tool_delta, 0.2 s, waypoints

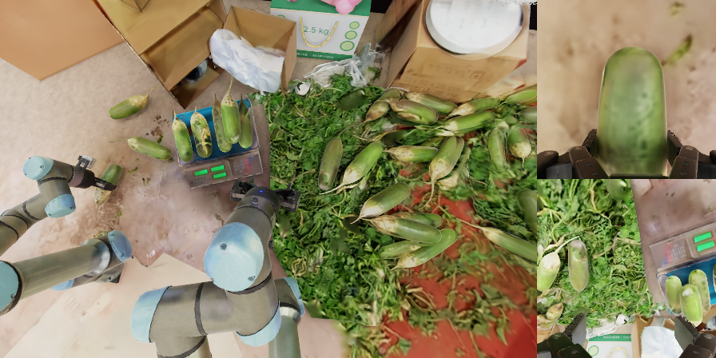R -45 600 98, 9 88 48, -98 0 18, 87. L -783 996 172, -1 100 0, 93 0 -37, 68. Camera 1029, -8 98 18, 100 8 0

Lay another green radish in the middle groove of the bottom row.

R500500500500500500501 L500500486500500500477
